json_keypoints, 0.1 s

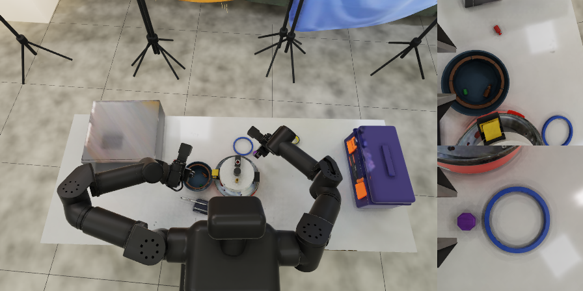R 497 -169 78, 13 19 -97, 80 -59 -1, 48. L 326 198 240, 33 -10 -94, -30 -95 0, 49. Camera -19 35 1404, 38 1 -92, 3 -100 0
{"right": {"points": [481.1, -191.9, 194.5, 469.5, -148.3, 78.2, 524.2, -188.8, 77.5]}, "left": {"points": [287.1, 210.5, 353.0, 315.8, 165.5, 240.2, 336.4, 230.9, 240.2]}}

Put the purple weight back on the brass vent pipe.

{"right": {"points": [487.3, -187.5, 193.4, 476.5, -144.9, 76.8, 530.1, -186.1, 76.4]}, "left": {"points": [286.1, 217.9, 354.8, 314.9, 172.3, 242.0, 336.0, 239.1, 242.2]}}
